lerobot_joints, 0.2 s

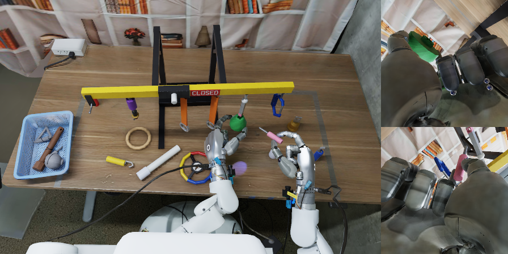R joints -99 -22 10 -114 -15 32 -27, 402 -260 247, 73 66 -14, -68 69 -25, 11, tips -50 -151 232, -51 -170 232, -27 -142 137, -6 -144 132, 16 -145 128. L joints 59 -8 48 -78 25 10 57, 506 -163 147, 66 -72 -19, 72 69 -9, 55, tips -54 137 229, -55 207 229, -21 153 128, -1 156 123, 20 157 118. Camera 0 -1 1015, 50 1 -87, 2 -100 0
{"right_j1.pos": -99.5, "right_j2.pos": -21.8, "right_j3.pos": 10.0, "right_j4.pos": -113.8, "right_j5.pos": -14.7, "right_j6.pos": 32.3, "right_j7.pos": -26.7, "right_grip.pos": 11, "right_thumb_x.pos": -50.1, "right_thumb_y.pos": -151.5, "right_thumb_z.pos": 231.7, "right_index_x.pos": -51.2, "right_index_y.pos": -170.3, "right_index_z.pos": 232.1, "right_middle_x.pos": -26.7, "right_middle_y.pos": -142.1, "right_middle_z.pos": 136.7, "right_ring_x.pos": -5.8, "right_ring_y.pos": -143.6, "right_ring_z.pos": 132.1, "right_little_x.pos": 16.0, "right_little_y.pos": -145.0, "right_little_z.pos": 128.4, "left_j1.pos": 59.0, "left_j2.pos": -8.3, "left_j3.pos": 48.0, "left_j4.pos": -78.3, "left_j5.pos": 25.2, "left_j6.pos": 10.2, "left_j7.pos": 57.3, "left_grip.pos": 58, "left_thumb_x.pos": -54.1, "left_thumb_y.pos": 137.3, "left_thumb_z.pos": 228.5, "left_index_x.pos": -54.9, "left_index_y.pos": 206.7, "left_index_z.pos": 228.9, "left_middle_x.pos": -21.3, "left_middle_y.pos": 152.9, "left_middle_z.pos": 127.6, "left_ring_x.pos": -0.7, "left_ring_y.pos": 156.2, "left_ring_z.pos": 123.3, "left_little_x.pos": 20.2, "left_little_y.pos": 157.2, "left_little_z.pos": 118.2}

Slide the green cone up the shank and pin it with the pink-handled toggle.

{"right_j1.pos": -99.5, "right_j2.pos": -21.8, "right_j3.pos": 10.0, "right_j4.pos": -113.8, "right_j5.pos": -14.7, "right_j6.pos": 32.3, "right_j7.pos": -26.7, "right_grip.pos": 0, "right_thumb_x.pos": -50.4, "right_thumb_y.pos": -150.8, "right_thumb_z.pos": 232.0, "right_index_x.pos": -51.0, "right_index_y.pos": -169.9, "right_index_z.pos": 231.9, "right_middle_x.pos": -26.7, "right_middle_y.pos": -142.1, "right_middle_z.pos": 136.7, "right_ring_x.pos": -5.8, "right_ring_y.pos": -143.6, "right_ring_z.pos": 132.2, "right_little_x.pos": 16.0, "right_little_y.pos": -145.0, "right_little_z.pos": 128.4, "left_j1.pos": 59.7, "left_j2.pos": -7.4, "left_j3.pos": 47.9, "left_j4.pos": -80.7, "left_j5.pos": 25.3, "left_j6.pos": 11.3, "left_j7.pos": 55.6, "left_grip.pos": 39, "left_thumb_x.pos": -54.4, "left_thumb_y.pos": 136.5, "left_thumb_z.pos": 228.6, "left_index_x.pos": -54.7, "left_index_y.pos": 206.1, "left_index_z.pos": 228.9, "left_middle_x.pos": -21.3, "left_middle_y.pos": 153.0, "left_middle_z.pos": 127.5, "left_ring_x.pos": -0.7, "left_ring_y.pos": 156.2, "left_ring_z.pos": 123.3, "left_little_x.pos": 20.1, "left_little_y.pos": 157.3, "left_little_z.pos": 118.2}
